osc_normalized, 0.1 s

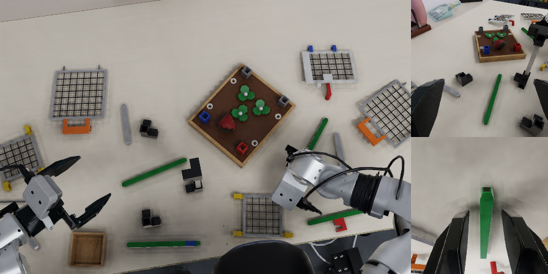R 284 -161 13, 26 -18 -95, 58 82 0, 29. L 252 248 175, 57 -77 -29, -80 -60 1, 83. Camera 81 62 938, 29 -2 -96, -8 -100 0

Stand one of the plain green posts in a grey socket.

[0.000, -0.001, 0.002, 0.000, 0.000, 0.000, 0.33, 0.000, 0.000, 0.000, 0.000, 0.000, 0.000, -1.00]
